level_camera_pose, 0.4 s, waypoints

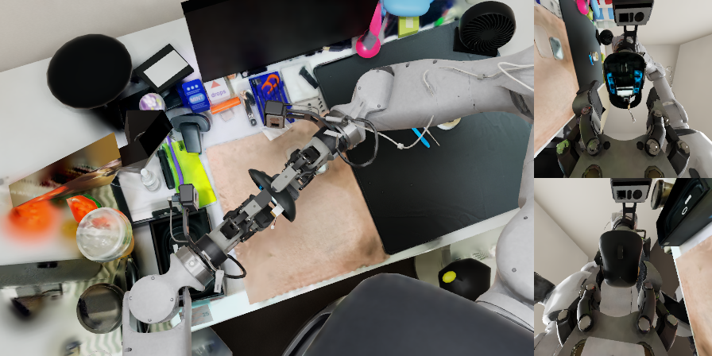R 16 945 216, -73 0 -68, 0 100 0, 60. L -3 945 199, 73 0 69, 0 -100 0, 75. Camera 1162, 0 97 25, 100 0 0
R504736304427500432500600500060 L499736300573500569500400500075

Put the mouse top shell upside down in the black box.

R504736304427502431501600501020 L500736301573501569500400501021
